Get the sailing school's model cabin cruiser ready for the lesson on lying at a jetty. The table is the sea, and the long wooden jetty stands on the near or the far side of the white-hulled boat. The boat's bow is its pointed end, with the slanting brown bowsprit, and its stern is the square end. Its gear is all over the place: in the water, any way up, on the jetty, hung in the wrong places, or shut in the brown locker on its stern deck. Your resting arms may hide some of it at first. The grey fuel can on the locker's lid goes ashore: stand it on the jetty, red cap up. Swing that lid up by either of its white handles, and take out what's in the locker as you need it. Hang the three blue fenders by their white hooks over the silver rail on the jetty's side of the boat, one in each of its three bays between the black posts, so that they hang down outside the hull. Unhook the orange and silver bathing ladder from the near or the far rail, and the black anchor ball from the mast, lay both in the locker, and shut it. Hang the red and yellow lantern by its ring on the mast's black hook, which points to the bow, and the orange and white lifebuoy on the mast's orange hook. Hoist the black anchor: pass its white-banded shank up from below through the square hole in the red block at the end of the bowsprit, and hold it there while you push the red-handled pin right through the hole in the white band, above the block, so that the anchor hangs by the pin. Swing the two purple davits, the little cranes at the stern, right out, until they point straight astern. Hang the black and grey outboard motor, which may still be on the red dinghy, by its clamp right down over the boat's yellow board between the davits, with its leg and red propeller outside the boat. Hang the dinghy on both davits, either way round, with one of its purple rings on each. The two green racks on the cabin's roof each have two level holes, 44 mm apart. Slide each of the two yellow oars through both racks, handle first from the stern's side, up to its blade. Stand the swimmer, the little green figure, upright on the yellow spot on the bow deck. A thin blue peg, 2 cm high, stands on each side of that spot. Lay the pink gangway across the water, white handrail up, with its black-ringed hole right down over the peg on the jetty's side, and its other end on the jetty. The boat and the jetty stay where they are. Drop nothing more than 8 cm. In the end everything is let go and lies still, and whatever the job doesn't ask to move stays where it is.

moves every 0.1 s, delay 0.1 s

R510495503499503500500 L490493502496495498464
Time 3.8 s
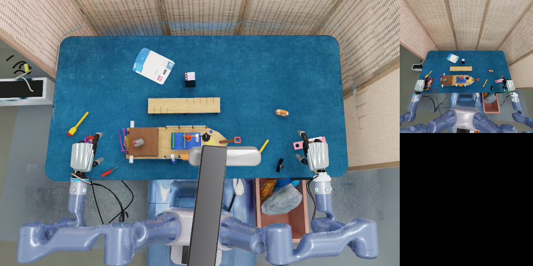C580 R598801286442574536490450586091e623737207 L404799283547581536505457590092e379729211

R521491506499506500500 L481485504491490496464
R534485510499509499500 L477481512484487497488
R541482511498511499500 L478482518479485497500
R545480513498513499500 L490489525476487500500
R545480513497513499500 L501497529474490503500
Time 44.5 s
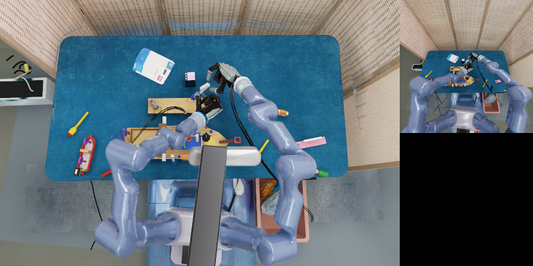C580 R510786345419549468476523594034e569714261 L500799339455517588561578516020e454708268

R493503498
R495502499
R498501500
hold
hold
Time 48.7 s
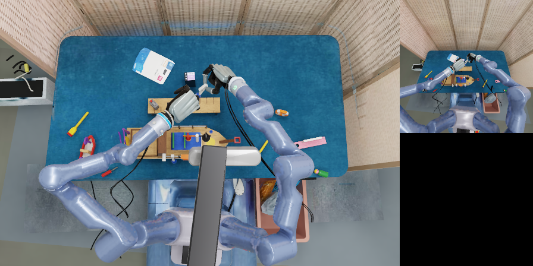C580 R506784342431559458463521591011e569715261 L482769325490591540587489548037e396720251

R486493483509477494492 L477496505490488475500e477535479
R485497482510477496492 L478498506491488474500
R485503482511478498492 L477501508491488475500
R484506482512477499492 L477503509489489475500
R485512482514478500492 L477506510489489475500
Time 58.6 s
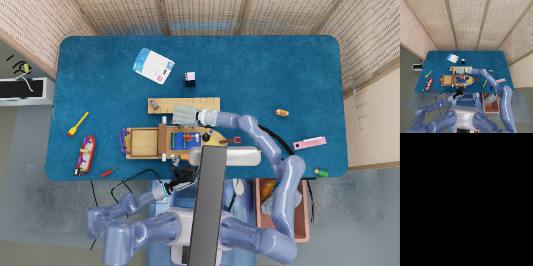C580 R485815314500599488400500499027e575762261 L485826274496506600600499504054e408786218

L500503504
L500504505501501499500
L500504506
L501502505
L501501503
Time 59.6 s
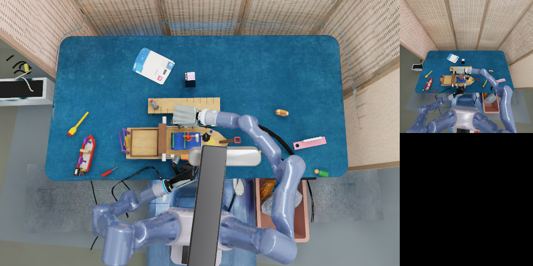C580 R485815314500599488400500499027e575762261 L485828277497505600600498503038e412788220

L500500500500500500467
L500500500500500500466
L500500500500500500466
hold
L500487499
L500475498
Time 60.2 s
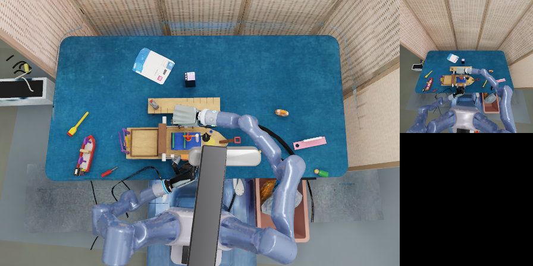C580 R485815314500599488400500499027e575762261 L485826277497505600600498503039e409786220

L498469494498501498490
L497469492496502496490
L497469496493504490490
L497471502490506486490
L495466505489508484490
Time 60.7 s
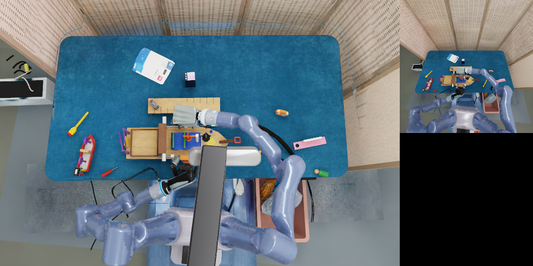C580 R485815314500599488400500499027e575762261 L485811275503513599599486499039e399778221

L492461506488510484490
L485455509487512486490
L481450511486514487490
L474449513487515492490
L470450513488515496490
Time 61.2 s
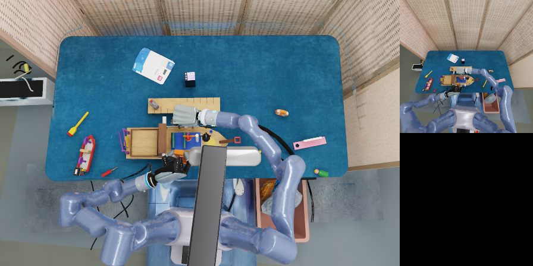C580 R485815314500599488400500499027e575762261 L479790278531536588589458486039e391762231

L465452515488514501490
L463454515489514504490
L458459517490514509490
L455464518490513513490
L452474521489511518490
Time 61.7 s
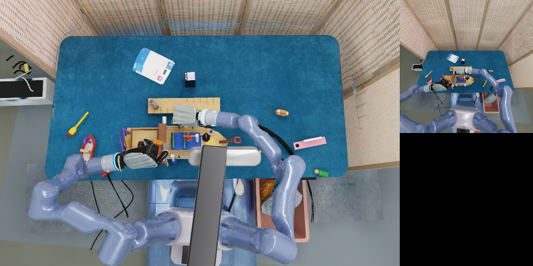C580 R485815314500599488400500499027e575762261 L460769285549559564586457473039e387731240

L451482522488510522490
L456501523487506524490
L462517523487502525490
L474537520487498523490
L485547518488495519490
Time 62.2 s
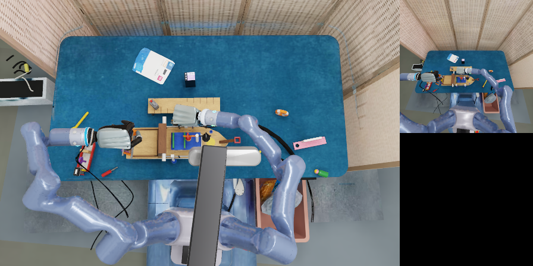C580 R485815314500599488400500499027e575762261 L437769296525589538595485472039e393718247

L494555514488492515490
L500556513490491511490
L505557510491490508490
L508557509492490506490
L510550507493491503490
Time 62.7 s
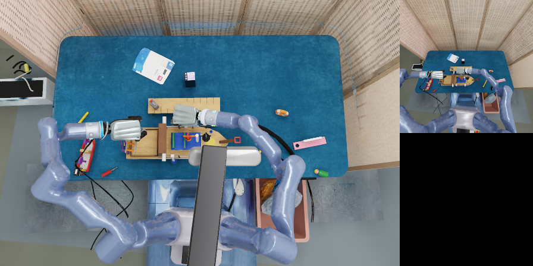C580 R485815314500599488400500499027e575762261 L436800304499598521599503490039e397725253

L511543505494492502490
L510538504495493501490
L509536503496494501490
L508531503497494500490
L507527502497495500490
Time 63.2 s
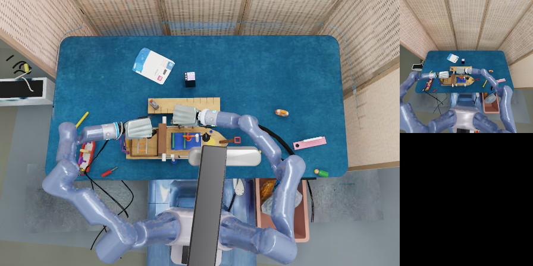C580 R485815314500599488400500499027e575762261 L441817306495599513600505501039e399734256

L503515501498497500490
L501505500
hold
hold
hold
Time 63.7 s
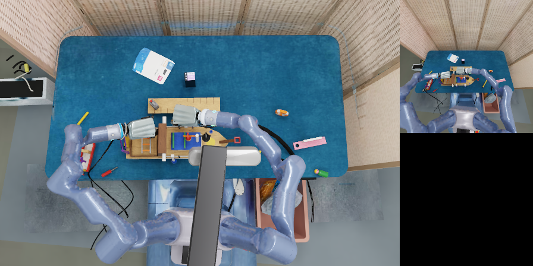C580 R485815314500599488400500499027e575762261 L443822307495599511600505504039e400739257

L499508500
L499516500
L500512499
L501510498500499500490
L500510499
L500511499
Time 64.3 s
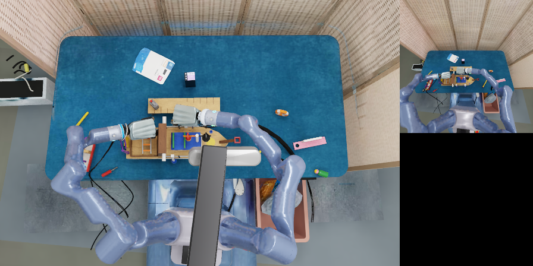C580 R485815314500599488400500499027e575762261 L442828307494599511600505505039e400743257

L500507500
L500506499
L500507499
L500508499
L500508499
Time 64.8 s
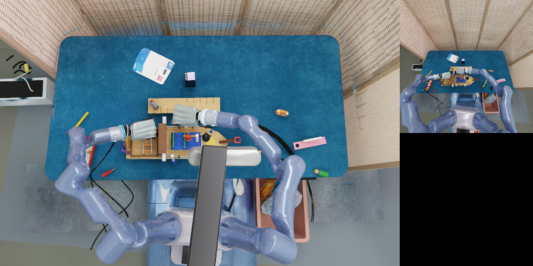C580 R485815314500599488400500499027e575762261 L442832307494599511600505506039e402748257

L500507499
L500504498
L500502498
L500501499
hold
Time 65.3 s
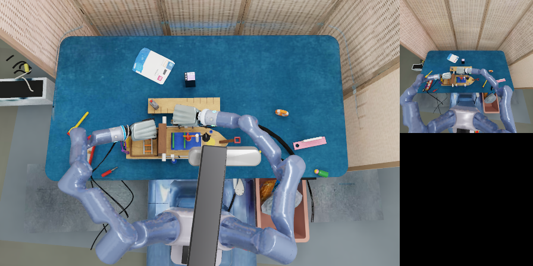C580 R485815314500599488400500499027e577761261 L442834307494599511600505506039e402750257

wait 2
R504490497499506500534 L500500500500500500525
R508479494499512500534 L500500500500500500525
R514471495501517499516 L500500500500500500517
R518468495502520498500 L500500500500500500506
R519466495504521498500
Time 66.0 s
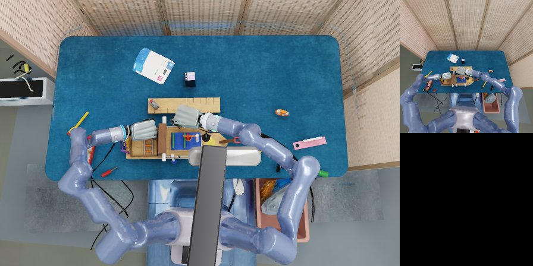C580 R489804309497598482403501523057e583743259 L442834307494599511600505506053e402749257

R519465496504523499500
R520466498503525500500 L501488498
R520469497502525501500 L501475497
R515477496501520502500 L500470500
R511483497501515502500 L500472501
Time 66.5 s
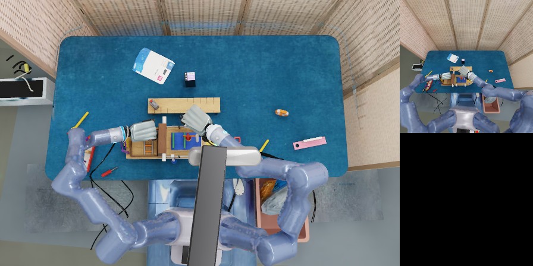C580 R497788305491599488418499558057e573703254 L443827305495599510600505505054e400743256

R506492499500508500500 L500484501
R501498500 L500494503
L500500501
hold
hold
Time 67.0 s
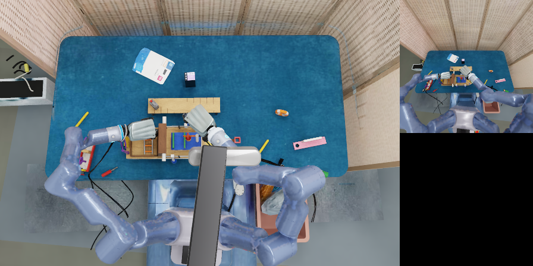C580 R499786304490599489423499563057e567697251 L443823305495599511600505506054e398737256

R505496498500506501500
R508492495500513502500
R512489494500520503500
R515487493500525504500
R516493491498527504500
R513498490498527504500
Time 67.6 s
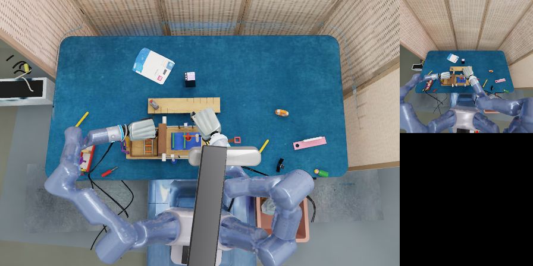C580 R505782301481598493450496587057e556693247 L443823305494599511600505506054e398737256

R512506490496527503500
R510510491495527503500
R507514492495523503500
R504517492496519502500
R501519495497513501500
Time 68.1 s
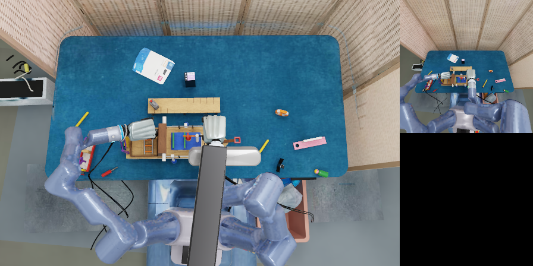C580 R509787297472596496492502600057e540696245 L443823306494599511600505506054e398737256

R498520496498507500500
R496519497499503500500
R495518498
R495517499
R496517500
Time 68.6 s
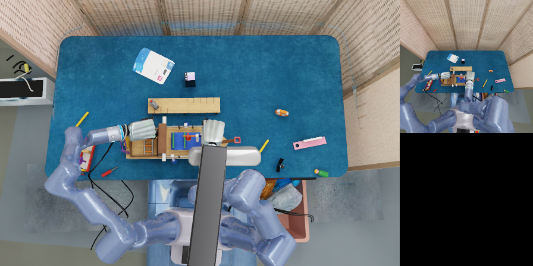C580 R507797296472596496498504600057e532702248 L443823306494599511600505506054e398737256

R499510500
R501503500
hold
hold
hold
R501501501500500500460
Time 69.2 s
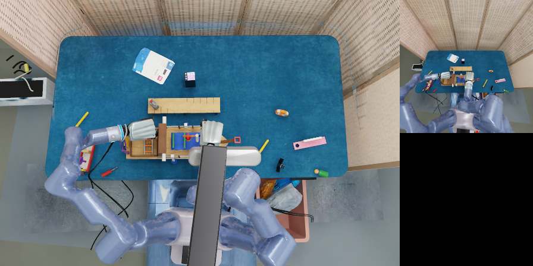C580 R506799296472596496498504600057e530705249 L443823306494599511600505506054e398737256

R500501501500500500460
R500501500500500500466
R500500500500500500476
R500500500500500500476
R500500500500500500476
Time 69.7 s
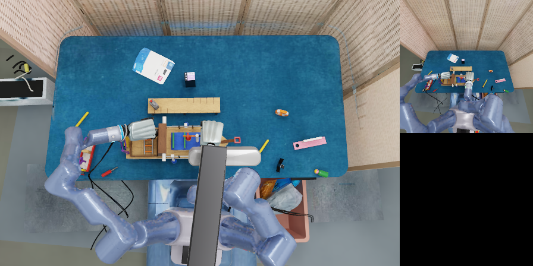C580 R507799296472596496499503600028e531705249 L443823306494599511600505506054e398737256

R509493500 L500500500500500500488
R519486500 L500500500500500500488
R528485502498501502490 L500500500500500500495
R531486503496501504490
R530486504491500510490
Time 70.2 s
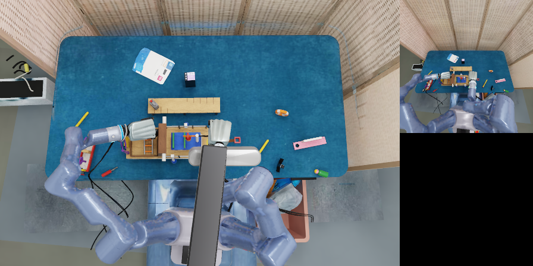C580 R515794296471595494499505600028e541700248 L443823306494599511600505506048e398737256

R526484504488499515490
R519479500487498522490 L492492497500498499500
R512476494487497527490 L484485494499496498500
R507474491489497529490 L476478491499494497500
R503474489490496530490 L474474489498493496500
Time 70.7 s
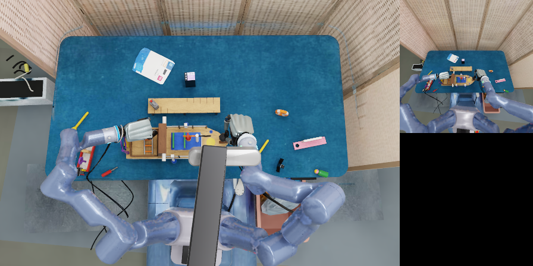C580 R527783296437573472488526596028e581691237 L438818303497599510599502510048e395732252

R500474487491495530490 L476470487498492495500
R499474488492496530490 L480466487497491494500
R497476486492496530490 L493459485495488491500
R496477485493496530490 L504453485494487489500
R495478484494496530490 L522456487493488487500
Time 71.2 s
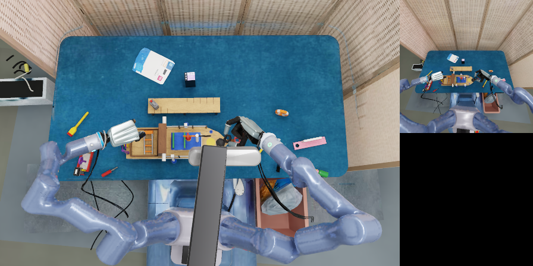C580 R526772290414530460468529590028e600695223 L432801296508600503596492525048e390721244

R493478484494496531490 L534462490493490487500
R491479484495497532490 L544469491493493488500
R489480484496498532490 L547474493494494489500
R486486484499498532490 L550478493494496488500
R483492484503498532490 L551480493494497487500
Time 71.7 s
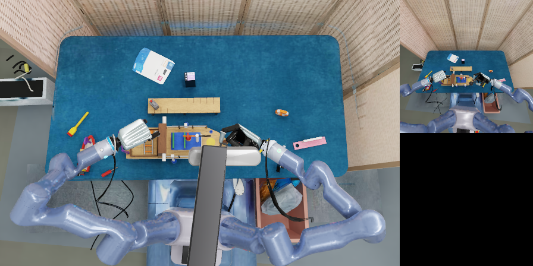C580 R521762280416474453449510585028e616724219 L456783291533594493587473541047e390710239

R478511488512500523490 L552482492495499486500
R475529492520502513490 L554483490495501485500
R482530499517503504490 L553483487495504483500
R489523501513503497490 L552482483496506480500
R496510501507502497490 L542481478497510477500
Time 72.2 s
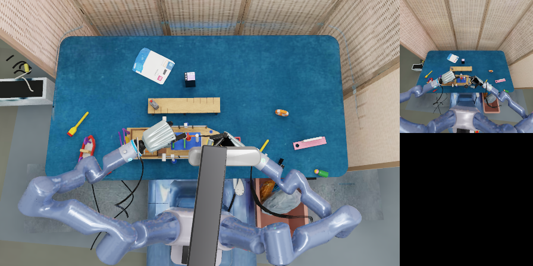C580 R511774277420473446451478584028e618762217 L483774286557581485578452541047e391718244

R499502501 L534480473497513475500e507544520
L519485477500511481500
L510489481500509486500
L503495491500505493500
L500499497
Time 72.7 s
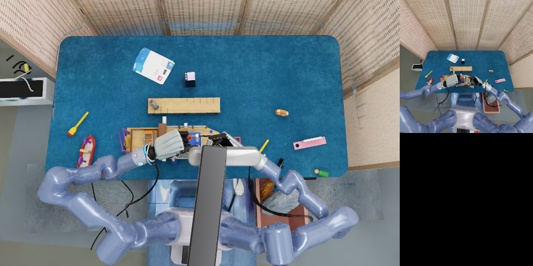C580 R511774277420474446451477584028e617765216 L493767276575560472566431529047e393733251

hold
hold
hold
L503505499499502499500
L507509499497504498500
L510510497497505498500
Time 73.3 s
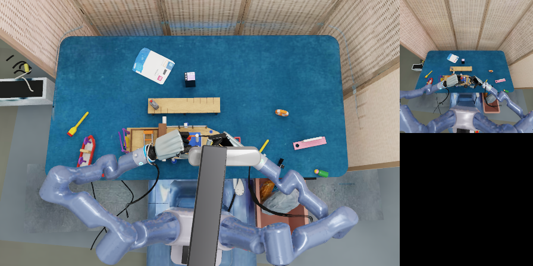C580 R511774277420474446451477584028e617765216 L494768276575559470566431529047e394735252

L509509497498504498500
L508508497498503499500
L505504498
L504503498
L504504497
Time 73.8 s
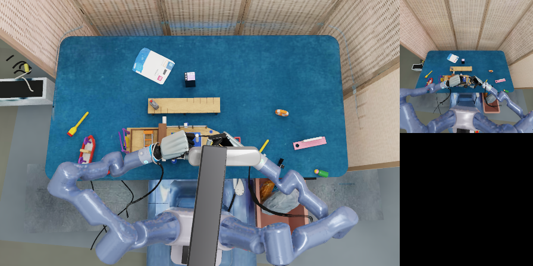C580 R511774277420474446451477584028e617765216 L497772275574556464566430528047e398740255

L505505497
L506504497
L506504497
L504503498
L502501499
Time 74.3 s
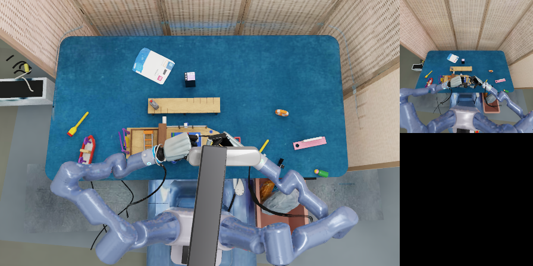C580 R511774277420474446451477584028e617765216 L500774273574556464566430527047e398742255

hold
hold
hold
L500500500500501499460
L500500500500501499460
L500500500500500500473
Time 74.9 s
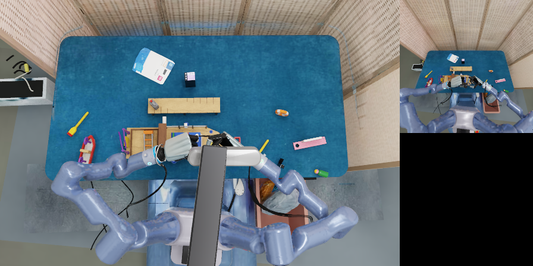C580 R511774277420474446451477584029e617765216 L500774273574556463566430527030e399743255

L500500500500500500473
L500500500500500500473
hold
R500501500500500501526
R500500500500500501526
R500500500500499500518
R500500500500499500505
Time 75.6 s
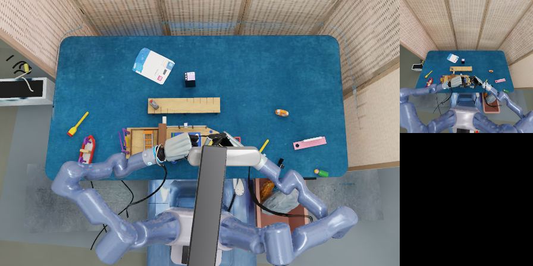C580 R511774277420473446451477584044e617765216 L500774273574556463566430527030e399743256

hold
hold
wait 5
R510503506
R519507512
R525507518502502497500
